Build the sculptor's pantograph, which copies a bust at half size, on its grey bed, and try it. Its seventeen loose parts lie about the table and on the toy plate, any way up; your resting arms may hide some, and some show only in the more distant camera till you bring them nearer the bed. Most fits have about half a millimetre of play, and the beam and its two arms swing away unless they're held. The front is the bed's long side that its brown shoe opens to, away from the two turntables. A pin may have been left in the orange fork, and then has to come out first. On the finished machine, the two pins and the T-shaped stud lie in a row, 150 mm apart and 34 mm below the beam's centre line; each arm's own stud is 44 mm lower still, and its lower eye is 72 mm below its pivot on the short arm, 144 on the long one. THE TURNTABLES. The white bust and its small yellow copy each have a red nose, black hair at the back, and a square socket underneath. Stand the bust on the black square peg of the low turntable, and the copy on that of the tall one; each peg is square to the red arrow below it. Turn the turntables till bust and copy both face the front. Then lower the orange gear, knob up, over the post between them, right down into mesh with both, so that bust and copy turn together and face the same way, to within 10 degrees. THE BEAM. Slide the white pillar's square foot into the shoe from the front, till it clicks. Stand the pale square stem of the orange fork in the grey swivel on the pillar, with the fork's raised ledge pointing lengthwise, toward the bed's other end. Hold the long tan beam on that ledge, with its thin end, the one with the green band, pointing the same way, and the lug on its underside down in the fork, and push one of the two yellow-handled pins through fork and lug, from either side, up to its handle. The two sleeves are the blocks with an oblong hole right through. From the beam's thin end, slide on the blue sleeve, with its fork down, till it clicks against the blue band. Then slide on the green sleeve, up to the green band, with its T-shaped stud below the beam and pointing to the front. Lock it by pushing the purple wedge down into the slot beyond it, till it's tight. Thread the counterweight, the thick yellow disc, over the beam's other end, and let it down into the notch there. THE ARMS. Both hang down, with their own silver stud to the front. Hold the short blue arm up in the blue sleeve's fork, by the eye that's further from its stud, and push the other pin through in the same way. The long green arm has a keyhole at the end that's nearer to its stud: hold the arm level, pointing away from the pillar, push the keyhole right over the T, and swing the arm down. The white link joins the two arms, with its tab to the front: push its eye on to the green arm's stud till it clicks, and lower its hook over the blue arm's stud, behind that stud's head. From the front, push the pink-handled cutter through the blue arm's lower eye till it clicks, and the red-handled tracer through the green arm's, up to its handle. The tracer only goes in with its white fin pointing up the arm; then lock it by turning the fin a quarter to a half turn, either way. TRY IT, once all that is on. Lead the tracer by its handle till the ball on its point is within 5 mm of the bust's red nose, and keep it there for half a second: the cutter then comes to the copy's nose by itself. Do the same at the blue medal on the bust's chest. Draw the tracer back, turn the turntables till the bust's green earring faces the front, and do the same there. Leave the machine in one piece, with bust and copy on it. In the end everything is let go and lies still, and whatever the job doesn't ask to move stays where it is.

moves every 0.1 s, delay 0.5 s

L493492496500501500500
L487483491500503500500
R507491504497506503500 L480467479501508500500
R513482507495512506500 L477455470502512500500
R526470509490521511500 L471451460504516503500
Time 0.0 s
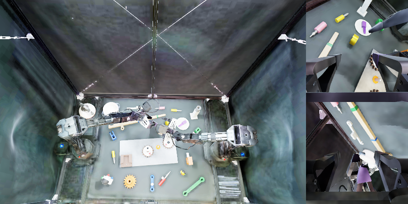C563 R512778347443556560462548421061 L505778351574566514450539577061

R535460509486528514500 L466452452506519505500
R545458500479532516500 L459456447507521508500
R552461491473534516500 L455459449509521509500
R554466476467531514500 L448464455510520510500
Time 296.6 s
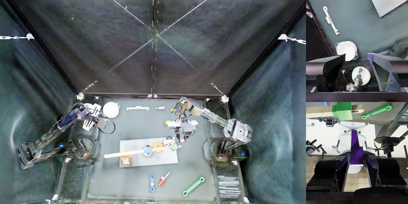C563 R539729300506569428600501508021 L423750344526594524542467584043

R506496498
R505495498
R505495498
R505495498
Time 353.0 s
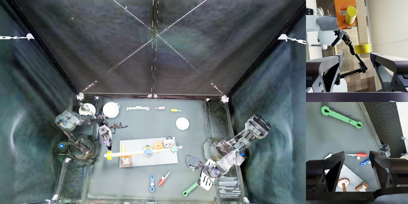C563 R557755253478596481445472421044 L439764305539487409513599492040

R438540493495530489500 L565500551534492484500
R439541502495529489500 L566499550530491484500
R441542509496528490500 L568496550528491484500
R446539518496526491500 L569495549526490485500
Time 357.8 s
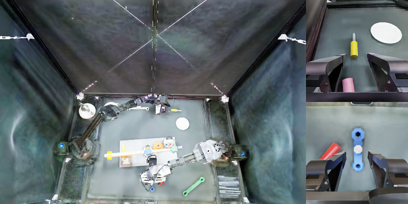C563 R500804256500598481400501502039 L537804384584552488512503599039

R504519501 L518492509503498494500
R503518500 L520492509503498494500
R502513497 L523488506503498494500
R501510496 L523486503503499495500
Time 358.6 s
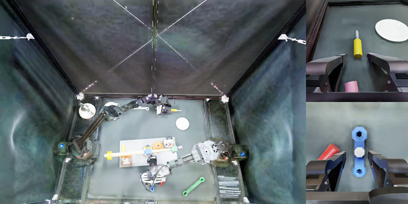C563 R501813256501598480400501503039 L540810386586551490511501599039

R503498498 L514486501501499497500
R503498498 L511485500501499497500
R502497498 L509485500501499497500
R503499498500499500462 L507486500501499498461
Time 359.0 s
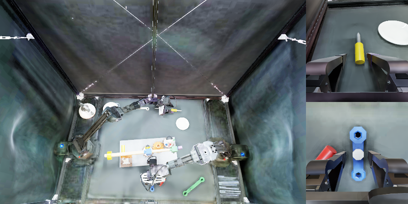C563 R500815256500598480400501504038 L544811387587549491511499599039

R503498498500499500462 L507485500501499498461
R503497498500499500477 L507485499501500497476
R503498499500499501484 L508486498501500497484
R503498499500499501484 L507486499501500498484
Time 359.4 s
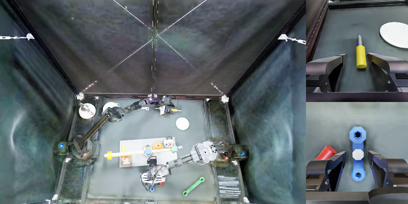C563 R500815256500598480400501504038 L546811387587549491510499599039

R502498499500499500484 L507486498501500498484
R500496498500499501490 L506487498
R498497499 L504491498
R496497499 L502492499500500499490
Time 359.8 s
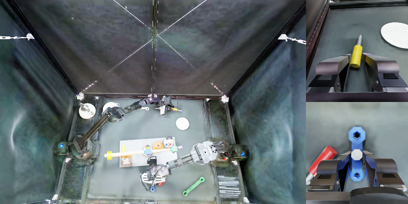C563 R500815256500598480400501503017 L546811387587549492510499600017

R497497499 L503492499
R498496500 L503491499
R499496500 L504492498
R499497500 L504491499
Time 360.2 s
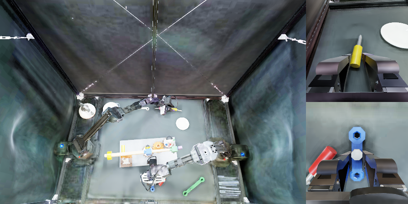C563 R500815256500598480400501503017 L546811387587549492510499599017

R499497500 L503491500
R500497500 L504491499
R499496500 L504492499
R500498500 L504491499
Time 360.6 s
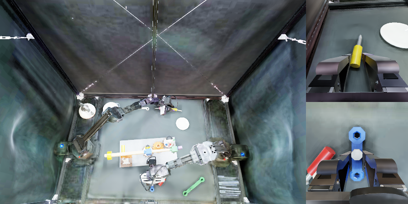C563 R499815255500598480400501503017 L546811387587548491510499599017

R500497500 L503492500
R499496500 L504492499
R499497500 L503491500
R499497500 L503491500
R499496500 L503491500
R499485500502500502490 L503479498
R499474499503499502490 L503468494501501498490
R499462507518499502490 L502446487501504497490
R497451512532498504490 L502426479502507496490
R497450516542495505490 L499407469503512494490
R497456520547494505490 L494401463504516494490
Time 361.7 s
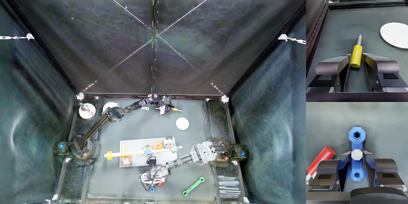C563 R499815256500598480400501503017 L546811387587549491510500599017

R497464527550496504490 L485405456504519495490
R495466531551497505490 L477413452504522496490
R495467533551497505490 L467422449504525498490
R494466535551497505490 L460430447505527499490
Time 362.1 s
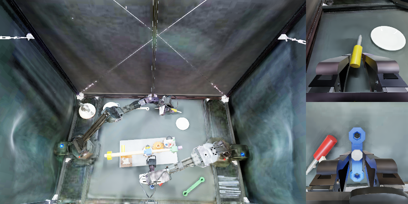C563 R499806261501600507400501503017 L544803381585550484517501598017

R493466538549497505490 L452439448505529499490
R492466542547498505490 L447448450504530500490
R492469544535498504490 L441456452503530500490
R493475544524499503490 L437463456503530501490
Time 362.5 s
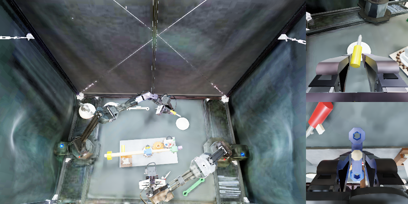C563 R498796270497578562400499496017 L537780366579550464542500591017

R492480539512500503490 L439471458501529500490
R493482531505501503490 L441478458499528500490
R496482517501500504490 L454485460498522499490
R499482507500500504490 L467491460498517498490
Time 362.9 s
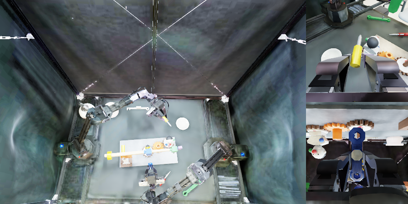C563 R496787285491526596400500490017 L517766345555554436575501566017

R500481502499500504490 L484493465499510498490
R500481501499500505490 L494495472500505498490
R500481501499500504490 L500492484501502497490
R500481501499500504490 L501489493501500496490
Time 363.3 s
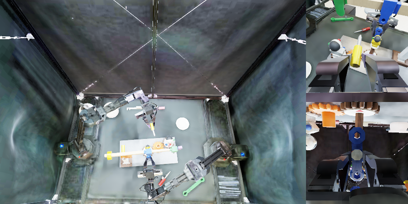C563 R493786296491516598400503491017 L496762331528553420593505536017

R501481501499500504490 L502487498501499496490
R501481501500500504490 L502487499502499497490
R500481500499500504490 L502486499502499497490
R500482500499500504490 L503486499502499496490
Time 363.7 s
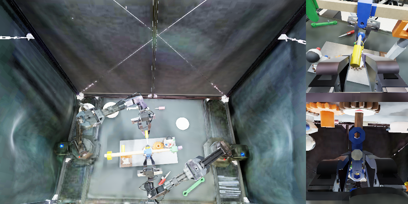C563 R493786296491516598400503490017 L491765321519552416596507526017

R500482500499500504490 L503486500501498496490
R500482500499500504490 L503486500501498497490
R500481500499500504490 L503486499501499497490
R500482501499500504490 L503486499501499497490
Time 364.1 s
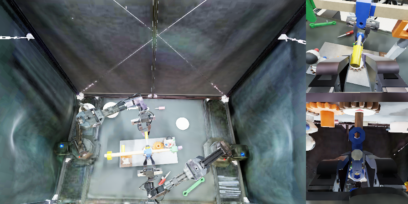C563 R493786296491516598401503490017 L491765321519552416596507526017

R500482500499500504490 L503486499501499497490
R501481500499500504490 L503486499501499496490
R501482500499500504490 L503486499502499496490
R500481500500500504490 L503486500502498496490
R500481501499500504490 L503486499501499496490
R500482501499500504490 L502486499501499497490
R500481501499500504490 L502487499501499497490
R500481500499500504490 L503486499501499497490
R501481500500501504490 L502487499501499497490
R500481501499501504490 L503487499501499497490
R501482500499500504490 L503486499501499496490
R500482500499500504490 L503487499501499497490
R500482500499500504490 L503486500501499497490
R500482500499500504490 L503487499501499497490
R500482500499500504490 L503487500501499497490
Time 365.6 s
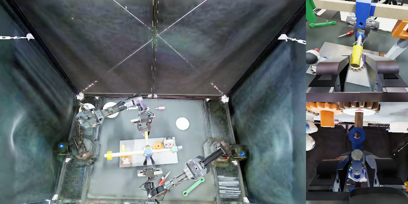C563 R493786296491516598401503490017 L491765321519552416596507526017

R500482501499500504490 L503487500502499496490
R500477502499501506490 L504485498503498497490
R500473505499501507490 L506482496504497497490
R500470505499501507490 L505481493504497497490
R500469506499501507490 L504482492504498497490
R500472505500501506490 L503485492503498498490
R500473503499501505490 L503486493502498498490
R500473503499501505490 L503486493501498497490
R499472503499501505490 L502487494501499497490
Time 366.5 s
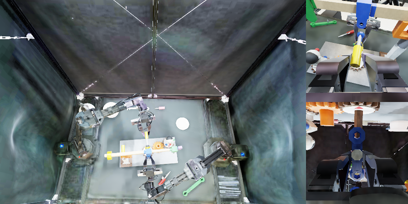C563 R493785296490516598400501490017 L491764321520553418596506527017

R499471503499501506490 L503487494501499497490
R499475502499501505490 L503486495501499497490
R499476503499501505490 L503486496501499497490
R499478503499501505490 L503486497501498497490
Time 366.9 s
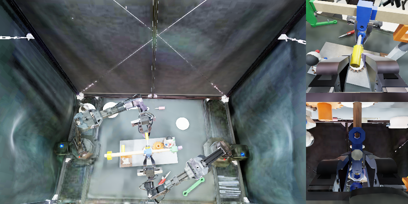C563 R493782297490516598400499490017 L492763318520555419596506528017

R500479503499501505490 L502487498501498497490
R500479503499501505490 L503487498501498497490
R500479503499501504490 L503487498501499497490
R500479503499501505490 L503486498501499497490
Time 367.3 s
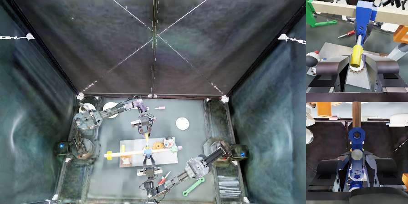C563 R493780297490516598400498491017 L492763317520555419596506528017

R500480503499501505490 L502487498501499497490
R500480503499501505490 L502486498501499497490
R500480503499501504490 L502486498501499497490
R500479503499501504490 L503486498501499497490
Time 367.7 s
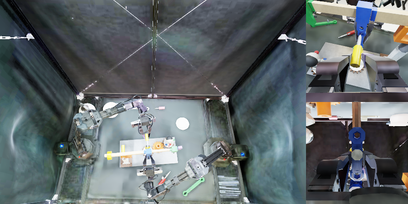C563 R493779297491516598400498491017 L492763317520555419596506528017

R500480503499501505490 L503487498501499497490
R500480503499501505490 L503486498501499497490
R500480503499500505490 L503486498501499497490
R500481503499500504490 L503486498501499497490
R500481503499501504490 L503487498501499497490
R501481503499501504490 L503487498501499496490
R501481503499501504490 L503488499501499497490
R500481503499501505490 L503489500501499497490
R500481503499501505490 L503490499
R500481504499501504490 L503490500501499497490
R500481503499501504490 L503490499
R501481503499501504490 L503490500
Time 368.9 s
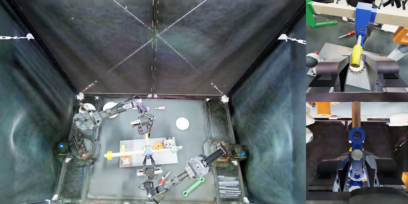C563 R493779297491516598400498491017 L492763317521555419596506528017

R500481503499501504490 L502490499
R501482503499501504490 L502490499
R502481505499501503490 L503489499
R504482507500502502490 L503490499
R504482507 L503491499
R503482506500501503490 L502491499
R502480504499501503490 L502490499
R501478503499501504490 L503490499
R500476502498501505490 L502491499
R500473502498501505490 L502490499
R499473503498501505490 L503490499
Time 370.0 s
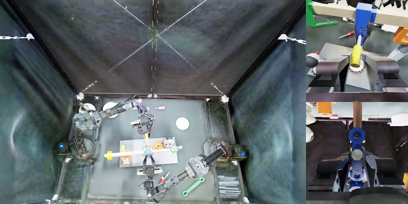C563 R493779297492515598400499492017 L492763317521555419596506528017

R500473502499501505490 L502491499
R500472502499501505490 L503490499
R501472502499501505490 L503490499
R501473503499501505490 L503490499
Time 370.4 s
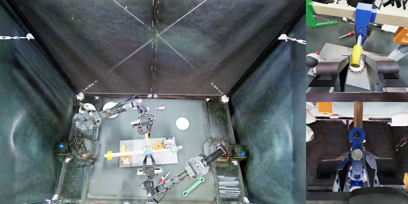C563 R493778297492515598400500492017 L492763317521555419596506528017

R500473503499500505490 L502491499
R500473502499500505490 L502491499
R501474503499500505490 L502490500
R501473502499501505490 L502490499
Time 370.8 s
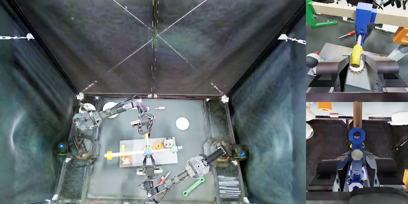C563 R493776297492516598400499492018 L492763317521555419596506528017

R501472502499501504490 L502491499
R501474502499501504490 L503490499
R501476503499501505490 L503490499
R501478503499500505490 L503490500
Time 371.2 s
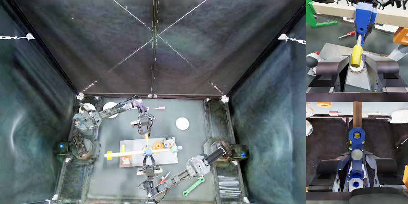C563 R493774297491516598400499492018 L492762317521555419596506529017

R501478504499501505490 L502491500
R501479503499501505490 L502491499
R501480503499500505490 L502492499
R501480504499501505490 L503492499
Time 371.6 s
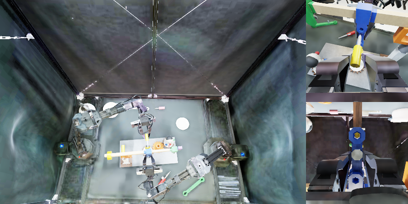C563 R493772297492516598400499492017 L492762317521555419596506529017

R501479503499500504490 L502493499
R502480503499501504490 L502493499
R501480503499501505490 L502493500
R501480503499501504490 L503493499
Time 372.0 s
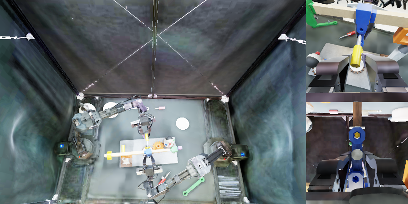C563 R493772297492516598400499492017 L492762317521555420596505529017

R501480503499501504490 L502493499
R501481503499500505490 L502494500
R501481503499500505490 L502495500
R502481503499501504490 L502494500
R502482503499501504490 L502495500
R502482503499501504490 L502495500
R502481503499501504490 L502495500
R502482504499501504490 L502495500
